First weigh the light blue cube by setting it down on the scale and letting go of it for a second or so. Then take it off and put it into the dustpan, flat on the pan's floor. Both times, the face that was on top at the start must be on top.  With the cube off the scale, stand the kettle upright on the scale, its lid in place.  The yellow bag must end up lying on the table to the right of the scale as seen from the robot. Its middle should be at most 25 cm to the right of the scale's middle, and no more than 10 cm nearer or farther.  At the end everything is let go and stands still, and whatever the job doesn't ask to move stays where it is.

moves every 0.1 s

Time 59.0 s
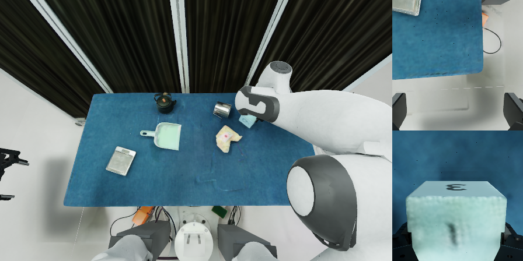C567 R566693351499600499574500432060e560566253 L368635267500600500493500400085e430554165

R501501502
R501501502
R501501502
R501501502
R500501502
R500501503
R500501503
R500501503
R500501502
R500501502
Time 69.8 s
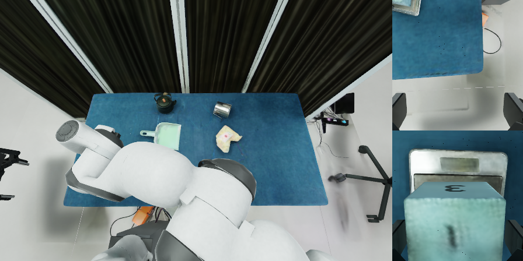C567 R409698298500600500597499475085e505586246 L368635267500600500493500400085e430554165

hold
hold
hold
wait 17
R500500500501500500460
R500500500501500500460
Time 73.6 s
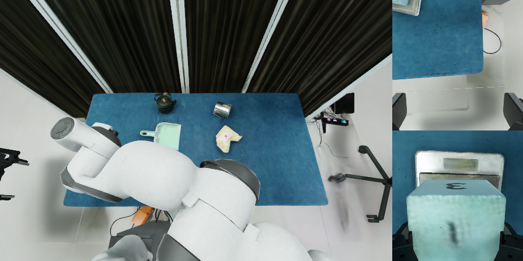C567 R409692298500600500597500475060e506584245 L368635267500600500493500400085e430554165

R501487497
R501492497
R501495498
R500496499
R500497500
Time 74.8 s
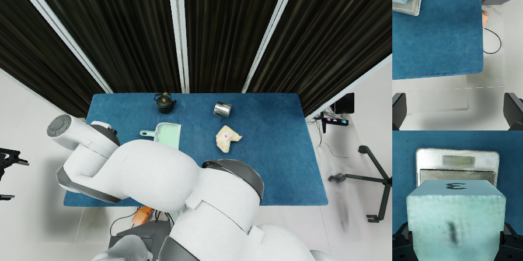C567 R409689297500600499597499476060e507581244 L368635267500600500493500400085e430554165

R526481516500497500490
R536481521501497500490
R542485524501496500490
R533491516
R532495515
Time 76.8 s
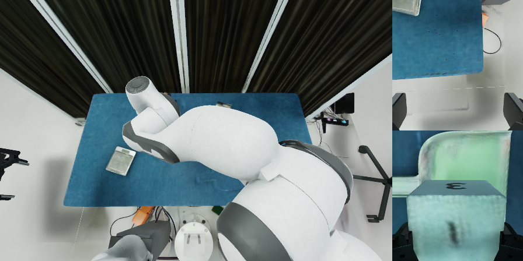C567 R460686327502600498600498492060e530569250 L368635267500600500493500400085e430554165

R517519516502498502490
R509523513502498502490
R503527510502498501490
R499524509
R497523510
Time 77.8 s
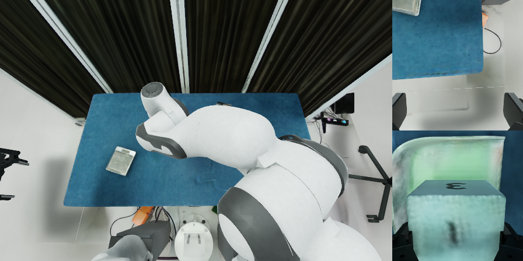C567 R465696328500600496600500494060e532572254 L368635267500600500493500400085e430554165

R497514510504500500490
R497512510504499500490
R497511510504499500490
R498510509504499500490
R498510508504500500490
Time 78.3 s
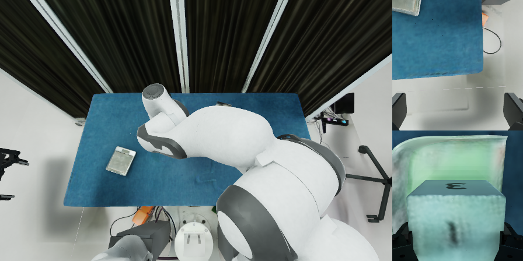C567 R465698328500600497600500494060e531573254 L368635267500600500493500400085e430554165

R499509508504500499490
R498509508503500499490
R498508509504500499490
R498507509504500500490
R498507509504500500490
R498507509504500500490
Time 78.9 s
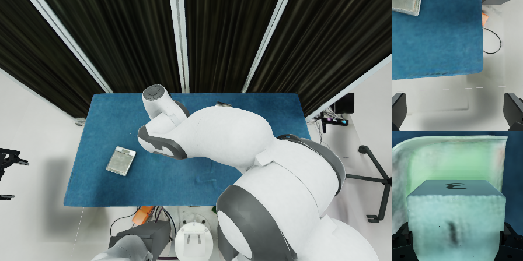C567 R465698328500600497600500494060e531573254 L368635267500600500493500400085e430554165

R498507508
R497505505
R497503503
R497500503
R498499503
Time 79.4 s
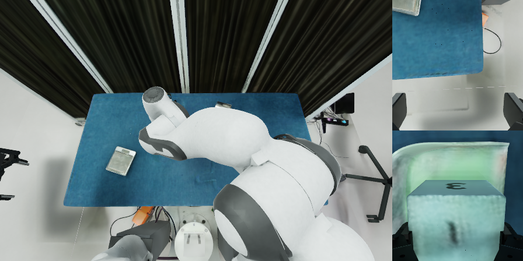C567 R465700330500600500600500494060e530574255 L368635267500600500493500400085e430554165

R499500502
R499500502
R499500502
hold
hold
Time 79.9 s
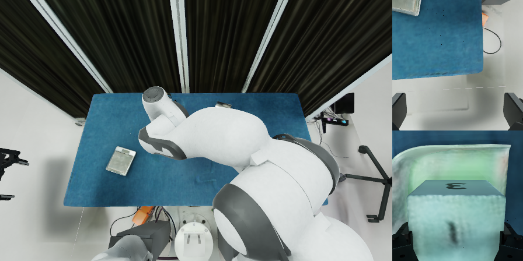C567 R464700330500600500600500494060e530574255 L368635267500600500493500400085e430554165

hold
hold
hold
R501500499499500499525 L508503510500499500466
R501500499499500499525 L516505519500499500466
R501500499499500499525 L525508530500498501470
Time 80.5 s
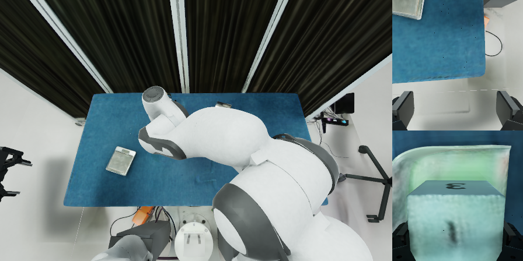C567 R464700331500600500600500494070e530574255 L371636269502600500493500400068e429553166

R501500499499500499519 L529510537500498502478
R501499499499499499511 L531511541500498502487
L523510532500498502500
L522511532500497502500
L522510533501497502500
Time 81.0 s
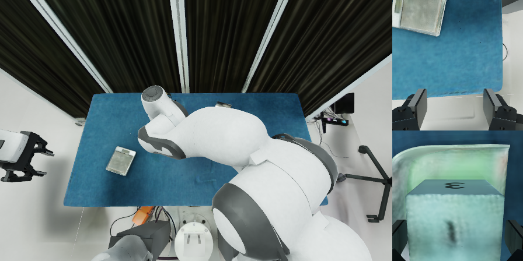C567 R464700330501600499600499494085e530574255 L381639280502600499493499400051e427550173

L525510537501496502500
L521508532501497502500
R500493499 L522509534501497502500
R500487500 L523509535501497502500
R500480499 L526510539501497502500
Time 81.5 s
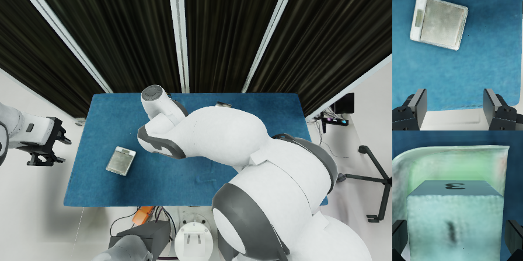C567 R464699331501600499600499494085e530574255 L391642292502600499495499400051e426547182

R500480498 L521508533501497502500
R502473495 L522509534500497502500
R505467493 L523510536501497501500
R507462491 L526511540501497501500
R507466491 L521509534501497502500
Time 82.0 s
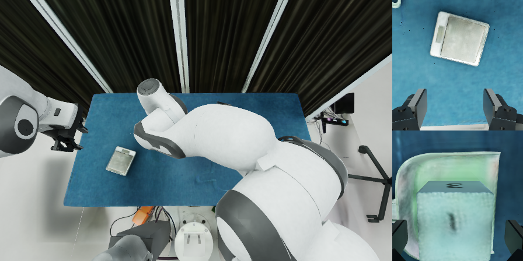C567 R464691332502600501600498494085e531571252 L401644303502600499496499400051e426545192

R513465485 L522510535501497502500
R519466479 L524510536501497502500
R526464474 L527511540501497501500
R524470475 L522509534501497501500
R527470473 L522510535501497501500
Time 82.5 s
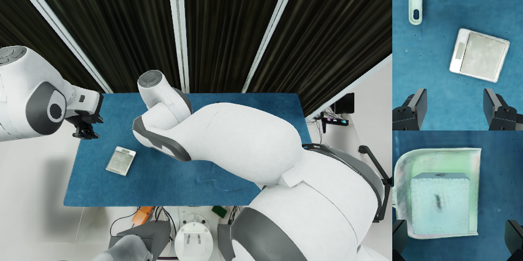C567 R469680330502600501600498494085e535564246 L410647315501600499497499400051e427544204

R529470470 L523511537501497501500
R532469468 L526511540501497501500
R529474471 L522509535501497502500
R530473470 L523510536501497502500
R531473469 L524511538501497501500
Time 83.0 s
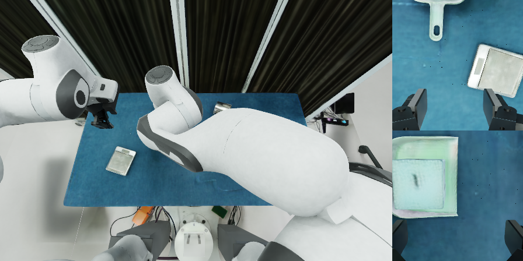C567 R477671325502600500600498494085e540557238 L419650325501600498499498400051e429544214

R533472467 L527511541502497501500
R529477470 L521510536502497501500
R531480470 L523510537502497501500
R532483469 L524511538501497501500
R534485467 L527511541502496500500
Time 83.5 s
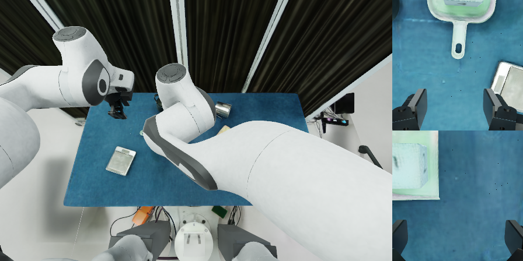C567 R486662318502600500600498495085e544550227 L429653337500600499500499400051e433547226

R530488470 L522509536502497500500
R524497475 L523510537501497501500
R518506479 L524511539501497501500
R514513482 L527511542501496501500
R510514486 L523510535501497500500
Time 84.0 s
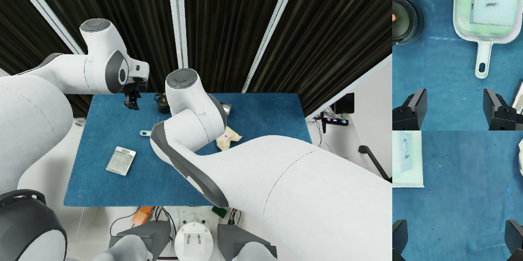C567 R493662313503600499600497495085e546548221 L439657349500600499502499400051e436551237

R507510490501501503500 L523511536501497500500
R505506493501501503500 L524513536500497500500
R504503494502501503500 L526514539500496500500
R504502495502501503500 L522512533500497500500
R504502495501501503500 L521515532500497500500
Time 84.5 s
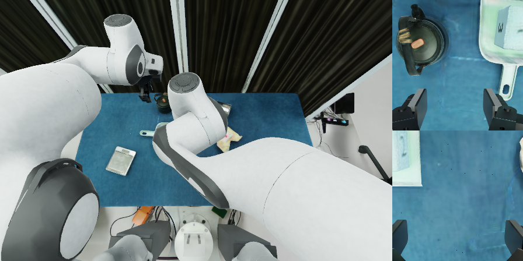C567 R493664312502600499600498494085e547548220 L448661360500600500503500400051e440557248

R505501494 L519516529499497500500
R504500495 L517516527499497500500
R501499497 L515515525499497500500
R499499498 L512513522500497500500
R498500499 L508508516500497500500
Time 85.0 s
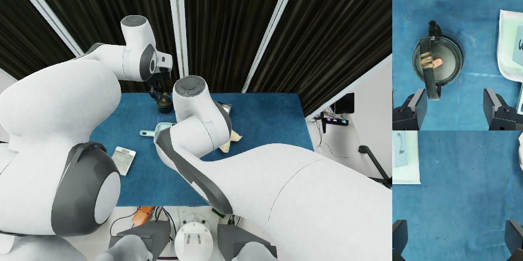C567 R495664310500600499600500494085e547547218 L455667368500600500504500400051e443563256

L504507512500497500500
L503506509500497500500
R500501502 L502507507
R500501502 L502507506
R499501502 L502508506
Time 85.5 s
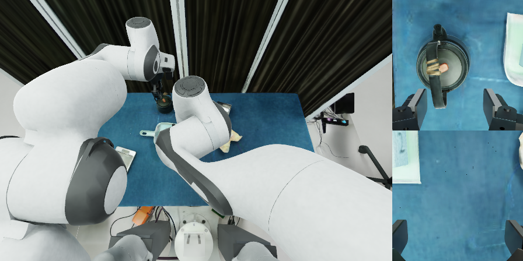C567 R494664310500600500600500494085e547547218 L456670370499600499504499400051e444566259

L503508507
R499501501 L502507507
R499501501 L502505507
R499501501 L501502506501497499500
R499501501 L501500506501497499500
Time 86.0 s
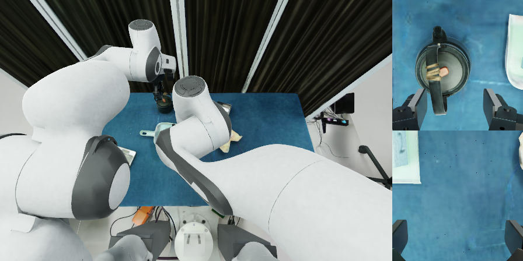C567 R495664310500600500600500494085e547547218 L457673371499600498504498400051e445567260

R499501501 L500499506502497499500
L500499505
R499500502 L499500504
R499500502 L499500504
R499499502 L499501503
